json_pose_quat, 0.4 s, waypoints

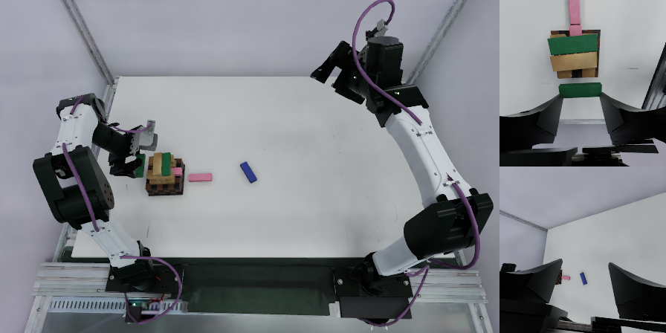R 444 -175 327, 84 29 -46, 0 -85 -53, 92. L 303 358 125, 3 -49 -87, -100 -8 1, 74. Camera -157 15 945, 49 1 -87, 2 -100 -1
{"right": {"position": [0.444, -0.175, 0.327], "rotation": [0.242, -0.843, 0.134, -0.461], "gripper": 0.092}, "left": {"position": [0.303, 0.358, 0.125], "rotation": [0.177, 0.711, -0.656, 0.182], "gripper": 0.074}}

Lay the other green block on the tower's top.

{"right": {"rotation": [0.243, -0.843, 0.134, -0.461]}, "left": {"position": [0.314, 0.340, 0.121], "rotation": [0.177, 0.721, -0.641, 0.194], "gripper": 0.060}}
